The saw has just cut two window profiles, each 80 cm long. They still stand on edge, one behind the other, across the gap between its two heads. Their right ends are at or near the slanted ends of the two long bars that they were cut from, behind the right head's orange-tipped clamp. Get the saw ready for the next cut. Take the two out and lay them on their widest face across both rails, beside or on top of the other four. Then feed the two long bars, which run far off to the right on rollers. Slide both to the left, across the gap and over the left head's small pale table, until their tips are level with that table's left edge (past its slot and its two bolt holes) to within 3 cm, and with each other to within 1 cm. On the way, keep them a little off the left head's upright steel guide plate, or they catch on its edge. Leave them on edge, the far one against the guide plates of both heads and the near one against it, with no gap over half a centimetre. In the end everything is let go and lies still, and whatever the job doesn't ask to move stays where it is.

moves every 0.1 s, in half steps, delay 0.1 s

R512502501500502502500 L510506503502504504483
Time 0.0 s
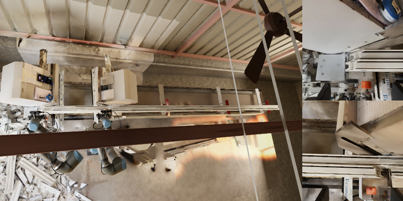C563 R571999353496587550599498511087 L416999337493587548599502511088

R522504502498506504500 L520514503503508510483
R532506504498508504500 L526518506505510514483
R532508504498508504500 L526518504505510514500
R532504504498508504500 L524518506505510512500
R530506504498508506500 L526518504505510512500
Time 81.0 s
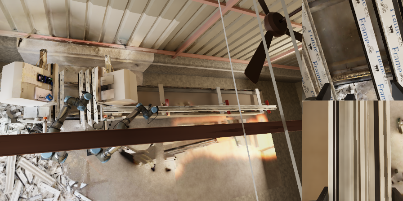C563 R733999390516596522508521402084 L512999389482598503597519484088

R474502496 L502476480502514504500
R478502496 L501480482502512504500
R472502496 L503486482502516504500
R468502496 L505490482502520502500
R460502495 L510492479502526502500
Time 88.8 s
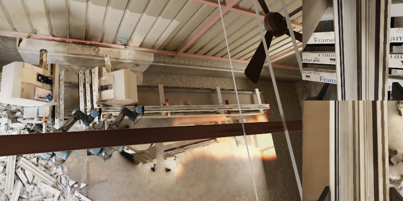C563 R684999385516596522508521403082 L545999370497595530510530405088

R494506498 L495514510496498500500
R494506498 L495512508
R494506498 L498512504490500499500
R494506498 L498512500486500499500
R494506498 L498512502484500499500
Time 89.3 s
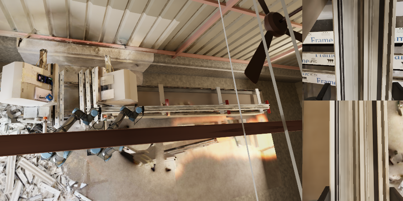C563 R684999385516596522508521403082 L545999371498597525511525404088

R494506498 L498510500490500499500
R494506498 L498510500
R494506498 L498510500496500500500
R494506498 L496510500
R494506498 L496512500496500502500
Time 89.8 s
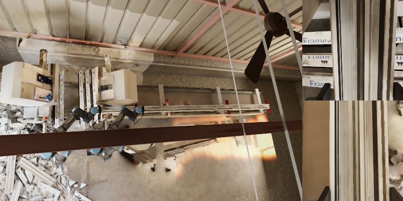C563 R684999385516596522508521403082 L545999371498598520511520403088

R494506498 L498510500496500502500
R494506498 L498508500
R494506498 L498506500496500500500
R494506498 L496506500
R494506498 L496508500
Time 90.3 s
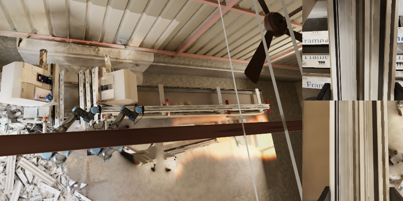C563 R684999385516596522508521403082 L545999371498598517510518402088

R494506498 L498506500498500500500
R494506498 L498508498
R494506498 L498508498496500500500
R494506498 L498506500
R494506498 L498508500
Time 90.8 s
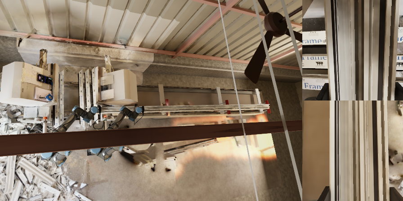C563 R684999385516596522508521403082 L545999371498599515510516402088

R494506498 L498506500496500500500
R494506498 L498506500
R494506498 L496504500
R494506498
R494506498
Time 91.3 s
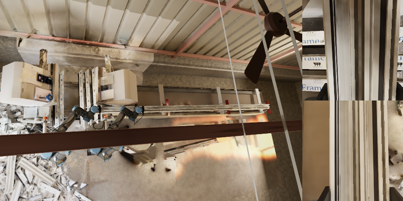C563 R684999385516596522508521403082 L545999371498599514510514402088

R494506498
R494506498
R494506498
R494506498
R494506498
R494506498498498502514 L500500500500500500460
R494506498498498502505 L500500500500500500460
R494506498498498502505 L500500500500500500460
R496506498 L500500500500500500460
R496506498 L500500500500500500460
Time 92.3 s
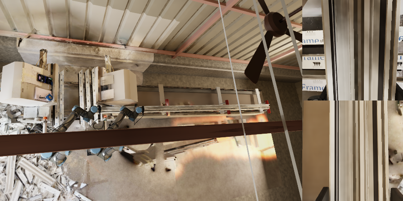C563 R683999385516596522509521403087 L544999371498599514510514401082

R496506498 L500500500500500500460
R498504500
hold
hold
hold
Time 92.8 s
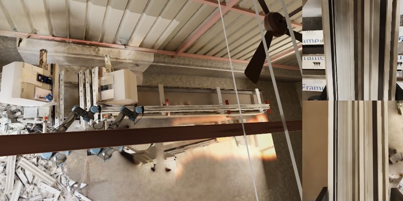C563 R683999385515597521509520402087 L544999371498599514510514401082

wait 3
R498488498
R496476494 L500498500
R495466492
R494462494
R496464494
R496464494 L500496500
R497464492
